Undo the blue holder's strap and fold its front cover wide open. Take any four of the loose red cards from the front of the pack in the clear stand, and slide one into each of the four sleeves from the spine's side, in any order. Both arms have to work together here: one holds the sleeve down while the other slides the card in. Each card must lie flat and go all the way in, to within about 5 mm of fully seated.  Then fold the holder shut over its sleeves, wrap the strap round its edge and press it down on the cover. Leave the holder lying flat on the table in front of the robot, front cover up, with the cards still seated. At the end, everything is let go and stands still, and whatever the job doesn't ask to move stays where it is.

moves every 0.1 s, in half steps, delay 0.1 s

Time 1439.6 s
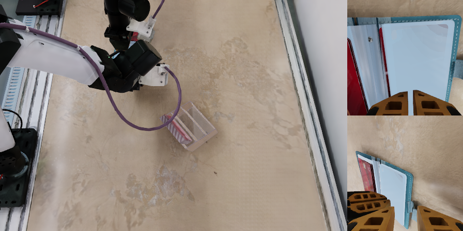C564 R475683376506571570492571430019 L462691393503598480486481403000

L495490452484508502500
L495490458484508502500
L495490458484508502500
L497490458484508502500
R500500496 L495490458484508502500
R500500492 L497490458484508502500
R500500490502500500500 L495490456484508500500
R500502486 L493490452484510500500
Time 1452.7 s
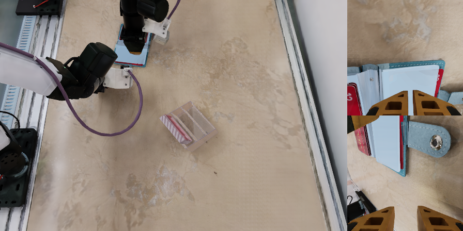C564 R451683376503566575490575434019 L472689390500598478494478403000

R508490494502504490500 L492498488500502502500
R506492494500502492500 L490494488
R506492494500502492500 L492494490
R506492492500504492500 L494492490
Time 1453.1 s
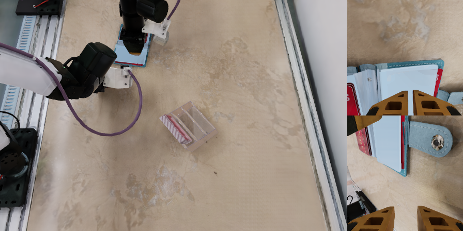C564 R451683376503566575491575434019 L472689389500598478494478403000

R508492492500504492500 L494492488
R508492492500504492500 L496492488
R508492492500504492500 L494492488
R508492492500504492500 L496492490
R508492492500504492500 L496492490
R506494492500504492500 L496492490
R504496494500502494500 L496492490
R504500496 L496492490
R504500498 L496492490
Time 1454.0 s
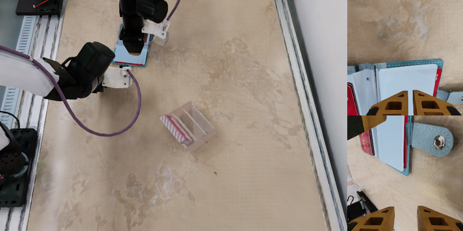C564 R451682376505566575491575435019 L472689389500598478494478403000

R504500498 L498492492
R504500498 L500494496
R504500496 L500496500
R504500498
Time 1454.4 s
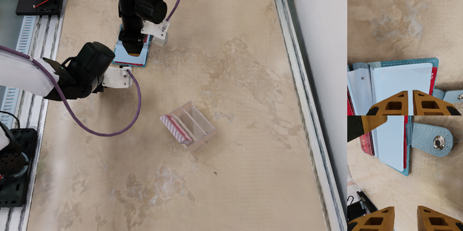C564 R451682376505566575491575435019 L471689388500598478493478403000

hold
hold
L500496500
hold
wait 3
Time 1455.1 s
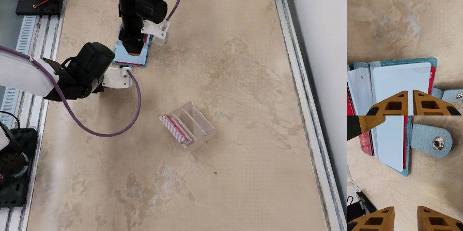C564 R451682376505566575492575435019 L472688388500598478493478403000

hold
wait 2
L500508500
L500516500
L500516500
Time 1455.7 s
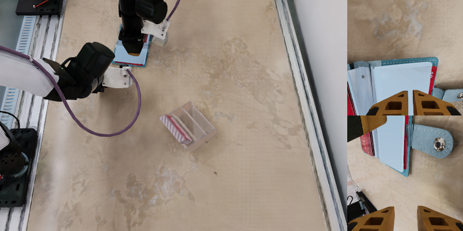C564 R451682376505566575493575435019 L471689388499598479494479403000

L502518500498502500500
L502518500
L502522500
L502522500
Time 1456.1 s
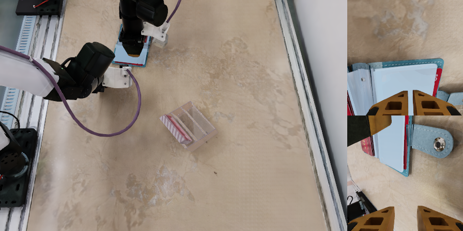C564 R451682376505566575493575435019 L471690389498598480494480402000

L502520500
L500520500
L502516500
L500512500
L500512500
L500512500
L500512500
L500512500
L500512500
L500510500
L500510500
L500510500
L494512502498502500500
L484512504500502504500
L478512504502504506500
L470512505504504510500
L464512507504504512500
L456510509506506514500
L450510509506506518500
L444510511508506520500
L444510511508506520500
L438510513510508522500
L432510515510508524500
L430510515510508526500
L424508517511508528500
L418508519511508530500
L414508518513508532500
L416508518513508532500
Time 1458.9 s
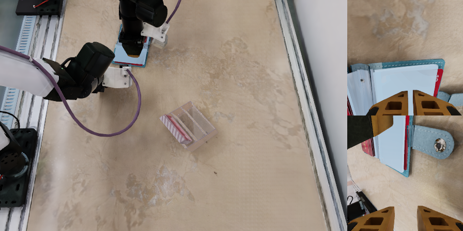C564 R451682376506566575493575435019 L470691388498598480493480402000

L420508521511508530500
L424508521511506530500
L428508521511506528500
L430508523511506528500
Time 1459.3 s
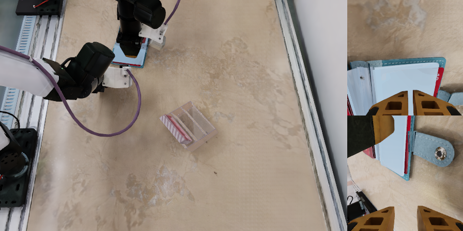C564 R451682376506566575493575435019 L469691388496598481493481402000

L432508523509506528500
L432508521509506528500
L432508523509506528500
L432508523509506528500
L432508521509506528500
R520504500494502500500 L434508523510506526500
R540508503488502502500 L434508521510506526500
R558510505484502502500 L434508521510506526500
R570514507482500502500 L434508521510504526500
R558522503480498504500 L434508521510506526500
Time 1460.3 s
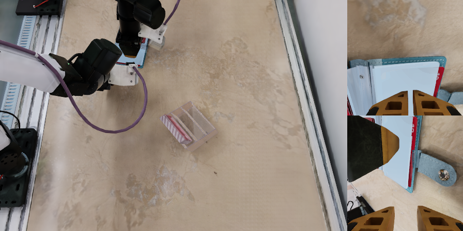C564 R457681377508567574493574433019 L468691388496598481493481402000

R546528499480498506500 L434508521510504526500
R526526496482498508500 L436508523510504526500
R514532496488498506500 L436508521510504526500
R506536496492498506500 L434508521510506526500
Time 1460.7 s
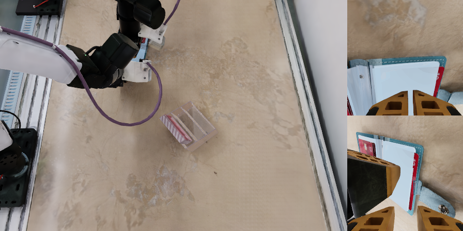C564 R465682378508571570494570429019 L468691388496598481492481402000

R504540496494498506500 L436508521510504526500
R506538498 L436508521510504526500
R508528500 L436508523510504526500
R508526500 L436508523510504526500
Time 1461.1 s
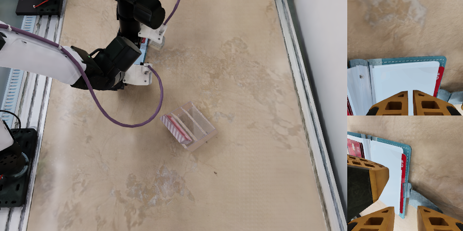C564 R464686377506573568492568427019 L468691388496598481492481402000

R508526500 L436508521510504526500
R506532498 L436508521510504526500
R504536498 L436508523510504526500
R502532496 L436508521510504526500
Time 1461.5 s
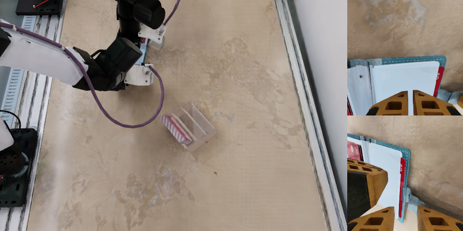C564 R465687378507573568493569428019 L468691388496598481492481402000

R500530494 L436508521510504526500
R498528494496500504500 L436508521510504526500
R496524496496500506500 L436508521510504526500
R496524496496500506500 L436508521510504526500
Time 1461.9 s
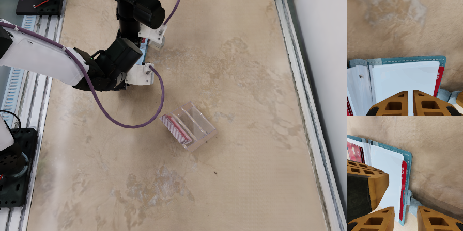C564 R466687378507572569494569428019 L468691388495598481492481402000

R496524496496500506500 L438508521510504526500
R496524496496500506500 L438508521510504526500
R496524496496500506500 L438508521510504526500
R496524496496500506500 L438508523510504524500
R496524496496500506500 L440508523510504524500
R496522494496500506500 L440508523510504524500
R494524494496500506500 L440508521510504524500
R494524494496500508500 L440508521510504524500
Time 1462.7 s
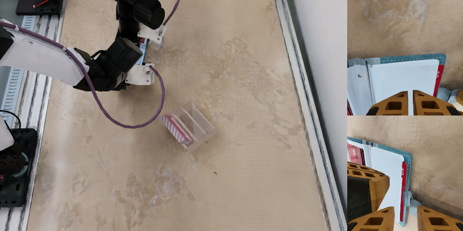C564 R466687378508572569494570429019 L468691388495598481493481402000

R494524494496500508500 L442508521510504524500
R494524494496500508500 L442508521510504524500
R494524494494500506500 L442508521510504524500
R492524494494500506500 L442508521510504524500
R492524494494500506500 L442508521510504524500
R492524494494500508500 L438508521512506524500
R492522494494500508500 L434506523512506526500
R492522494494500508500 L430506523513506528500
R492524494494500508500 L424506525513508528500
R492524494494500506500 L420506525515508530500
R492524494494500506500 L418504527515508530500
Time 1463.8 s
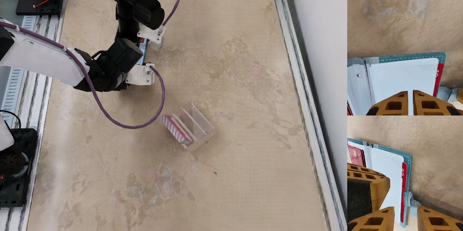C564 R466687378508571570494570429019 L467691388494598481492481402000

R492524494494500508500 L415504528517508532500
R492524494494500508500 L413504530517508532500
R492524494494500508500 L417504531517508532500
R492524494494500508500 L423504531515506530500
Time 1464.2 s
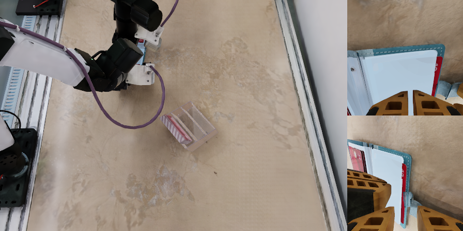C564 R466687379508571570494570429019 L465690388492598483491482402000

R492524494494500508500 L429504531515504528500
R492524494494500508500 L439504529514504526500
R490524492494500508500 L446504527512502522500
R490524492494500508500 L454504527512502520500
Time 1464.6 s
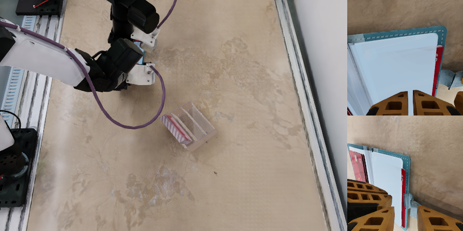C564 R467687379508571570495571429019 L461690388487598485490484402000

R488524492492500508500 L458504525512502518500
R488524492492500510500 L462504525510502516500
R486524492492500510500 L464504523510502516500
R486524492492500510500 L468504521510502514500
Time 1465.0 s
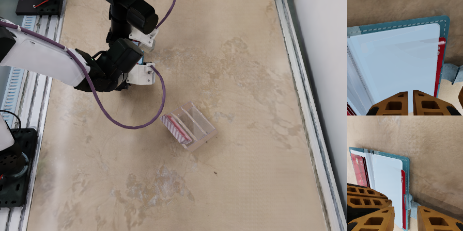C564 R467687379508571570495571430019 L459690389485598486490484402000

R486524492492500510500 L468504521510502514500
R488524490492500510500 L470504521510502514500
R488524490492500510500 L470504521508502514500
R486524492492500510500 L472504521508502512500
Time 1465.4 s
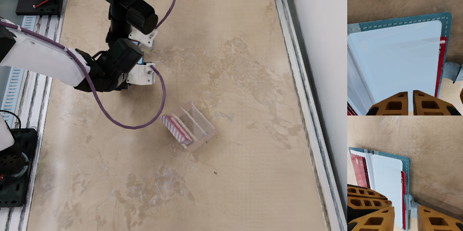C564 R467687379508571570495571430019 L459690389484598486490485402000

R486524492492500510500 L472504519508502512500
R486524492492500510500 L474504520508502512500
R488524490492500510500 L474504520508502512500
R486524492492500510500 L474504520508502512500
R488522492494500510500 L474504520508502512500
R488522492494500510500 L474504520508502512500
R488506490494500510500 L478490520508502512500
R488492490494498508500 L484476518510502512500
R486480490494498510500 L492470516510502510500
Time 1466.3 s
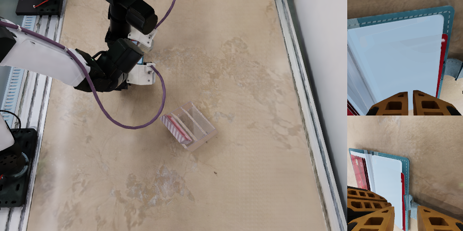C564 R467687379508571570495571429019 L457690390482597488490486402000

R488466490494498508500 L510464506506502506500
R490458492496498506500 L530464493484498492500
R494454494 L542466487468492481500
R510462506494498498500 L548470491456488475500
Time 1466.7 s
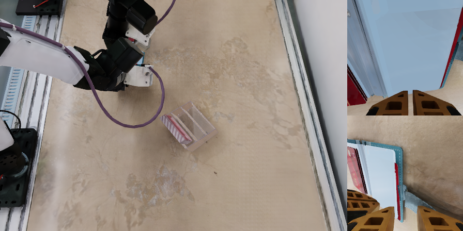C564 R464687377504574567491567426019 L454688392475596491490489401000

R522472514490498494500 L562464489449486467500
R536478525480496494500 L576458479443486459500
R539490529472496497500 L578460473443488457500
R526500522474494500500 L571462469453492463500
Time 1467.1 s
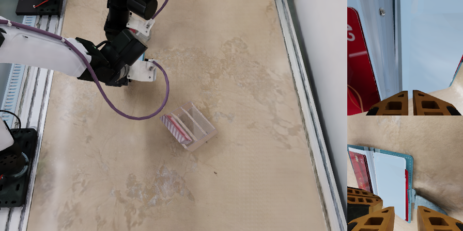C564 R468683379505577563491563423019 L456689396481595475497474404000

R512508514474494504500 L571464469457494465500
R506514506474496504500 L569464469461494465500
R506508508478496504500 L562464475467496467500
R502506506486496500500 L558466477473496471500
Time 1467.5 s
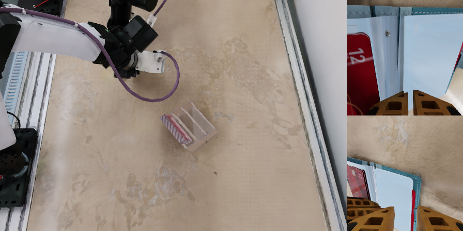C564 R472685382503584554492554416019 L459690395487592462499462408000

R498506502492496500500 L554472477478498474500
R498508502 L550480481482498478500
R498508506 L546484485486498480500
R500506506498498498500 L544488487488498480500
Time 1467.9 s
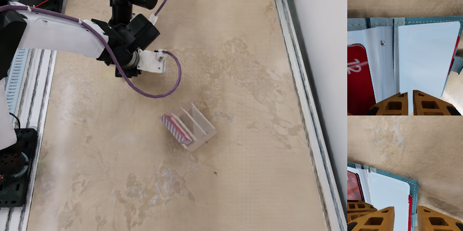C564 R472687382503586551492551414019 L460690394490590458498458409000

R500502508 L542486489488498482500
R500498508 L540486489488498482500
R500494510502498498500 L540484491490496482500
R498490510 L542480491492496482500
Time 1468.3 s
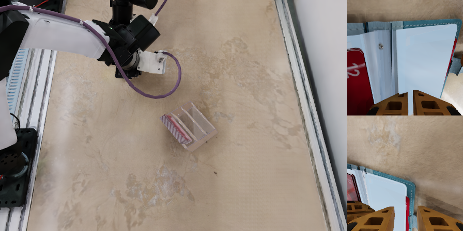C564 R472688382503586550492550414019 L460690394491590457498457410000

R498490510 L542480493492496482500
R498490510 L542480491492496482500
R498490510 L542480491492496482500
R498490510 L542480493492496484500
R500490510 L542480493492496482500
R502490508 L542480491492496482500
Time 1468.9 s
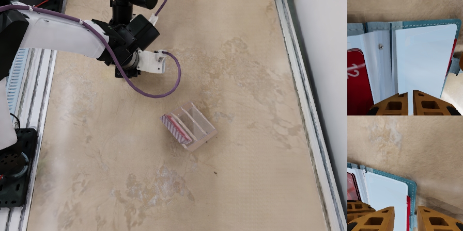C564 R472688382502586550493550414019 L461690394491590457498457410000

R504490506 L542480491492496482500
R504490504 L542480493492496482500
R504490504 L542480493492496482500
R504490506 L540480493492496484500
R504490504 L542480493492496484500
R504490504 L542480493492496482500
R504490504 L542480493492496482500
R504490504 L542480493492496482500
R504490504 L542480493492496484500
R504490504 L542480493492496484500
R504492504 L540480491492496484500
R504490504 L540482491492496482500
R504492504 L540482491492496482500
R504492504 L540482491492496482500
R504492504 L540482493492496482500
R504492504 L540482493492496484500
R504492504 L534482495494496486500
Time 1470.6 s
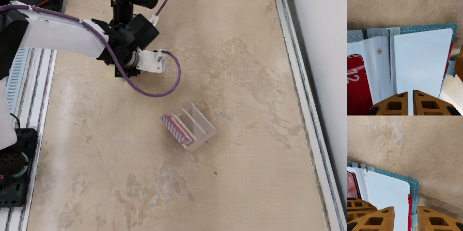C564 R472687382502586551493551414019 L462690393493589456498456410000

R502494502 L526484494496498488500
R502496502 L524484492496498488500
L524484492496498488500
L524484494496498488500
L524484494496498488500
L524484494496498490500
L524484494496498490500
L524484494496498490500
L524484494496498490500
L524484494496498490500
L522484494496498490500
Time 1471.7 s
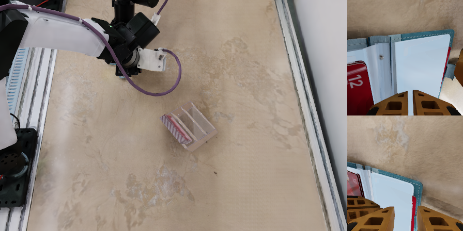C564 R472687383503586551494551414019 L463690393494589455498455411000

L520484494496500490500
L516486494498500492500
L514486494498500492500
L514486494498500492500
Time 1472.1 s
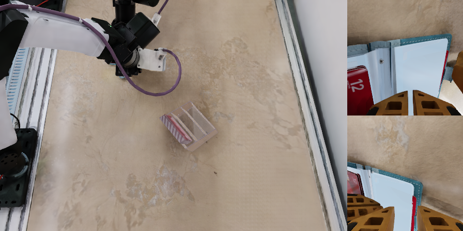C564 R472687383503586551494551414019 L464690393495589455497455411000

L514486494498500492500
L512486494498500494500
L512486494498500494500
L512486494498500494500
L512486494498500494500
L512486494498500494500
L512486494498500494500
L512486494498500494500
L510488496
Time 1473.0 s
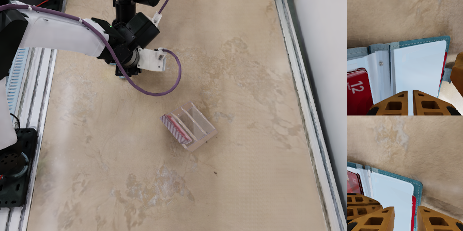C564 R472687383503586551493551414019 L465689393496589455497455411000

L506490498
L502496498
L502498500
hold
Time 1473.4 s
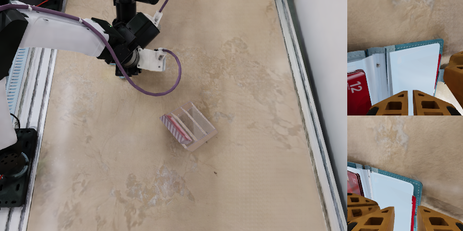C564 R472687383503586551493551414019 L466688393498589454496454411000

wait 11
L500508498
L498516496502498500500
L498516496
L494520498
L490526498
L488530498504498506500
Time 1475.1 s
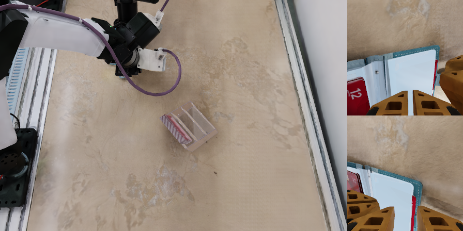C564 R472687383503586551493551414019 L467688392501588453495453412000

L484534500504500506500
L482538502504500508500
L480544504504498510500
L476544506506498512500
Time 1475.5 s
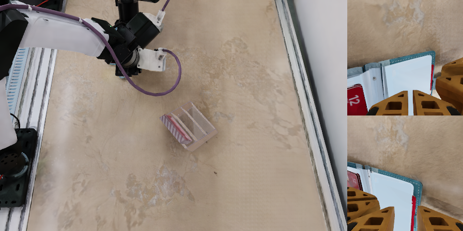C564 R472687383503586551493551414019 L469687391504588452494453412000

L472544507506498514500
L468542507506500514500
L468538507506502516500
L468538507506502516500
L468538507506500516500
L468538507506500516500
L468538507506500516500
L468538507506500516500
L468538507506500516500
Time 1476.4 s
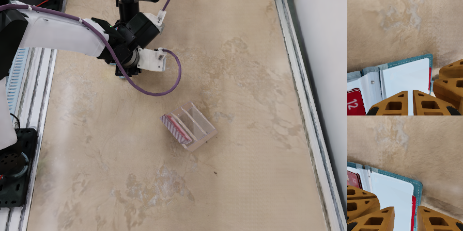C564 R472687383503586551493551414019 L470687391505587452493452413000

L468536507506500514500
L474526506504500512500
L484512502502500508500
L484512502502500508500
